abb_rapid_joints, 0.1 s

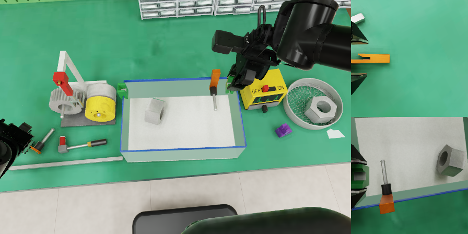R joints -99 -31 123 -78 -60 34 41, 554 -160 196, 6 27 -96, 98 -20 0, 34. L joints -50 66 -83 -78 135 -1 54, 477 546 68, 27 42 -86, 84 -54 0, 43. Camera 151 58 862, 41 -4 -91, -10 -99 0
T_ROB_R: MoveAbsJ [-99.0,-31.5,123.1,-78.3,-60.1,33.8,41.2], vmax, fine, tool0;
T_ROB_R: g_MoveTo 33.6;
T_ROB_L: MoveAbsJ [-49.5,65.8,-82.6,-77.8,134.6,-0.8,53.7], vmax, fine, tool0;
T_ROB_L: g_MoveTo 42.8;

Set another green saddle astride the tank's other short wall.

T_ROB_R: MoveAbsJ [-98.0,-31.3,124.8,-74.4,-56.4,28.6,45.6], vmax, fine, tool0;
T_ROB_R: g_MoveTo 0.0;
T_ROB_L: g_MoveTo 43.6;
